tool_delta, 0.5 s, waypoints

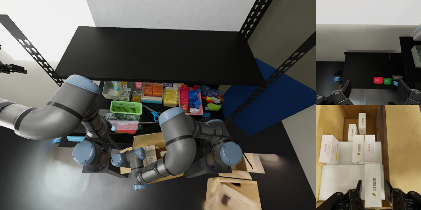R -116 1184 171, 34 94 5, 16 0 -99, 47. L -747 601 552, 0 88 48, 100 0 0, 88. Camera 1015, 2 86 51, 100 -2 0

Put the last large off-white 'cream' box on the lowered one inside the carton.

R490500530500499501501
